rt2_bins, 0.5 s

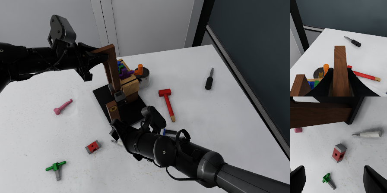R 296 -17 133, 46 52 -72, -47 -54 -70, 65. L 482 4 306, 36 -87 -34, -93 -37 -4, 14. Camera 81 -54 646, 57 -9 -81, -16 -99 0

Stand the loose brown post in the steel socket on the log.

0 130 147 111 84 85 168 94 128 128 128 129 129 128 255
